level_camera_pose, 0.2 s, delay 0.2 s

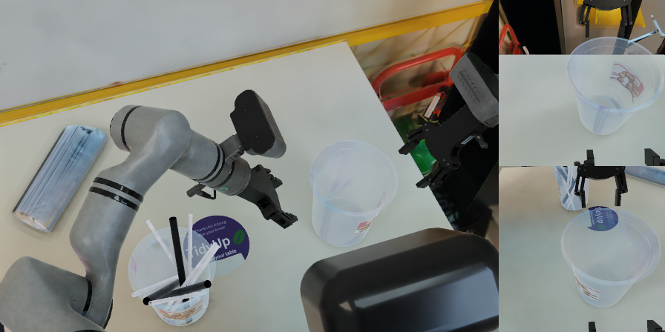R 279 812 512, -54 83 -16, -28 0 96, 64. L 50 808 442, 53 83 17, 32 -1 -95, 64. Camera 954, 0 85 53, 100 0 0
R570703378446583484472500596064 L513702360553583517532499405064

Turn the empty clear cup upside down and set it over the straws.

R569705378447583484471500596064 L515705361553583517530500405064
